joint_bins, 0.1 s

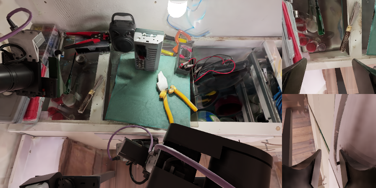R joints 66 114 27 12 15 -28, 146 -48 -117, 33 12 -94, 94 1 33, 35. L joints 12 70 60 -46 11 16, 286 269 160, 57 -7 -82, -13 -99 0, 87. Camera 77 -7 568, 41 1 -91, 1 -100 0

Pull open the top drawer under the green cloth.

128 128 128 128 127 128 88 129 130 122 137 133 134 255
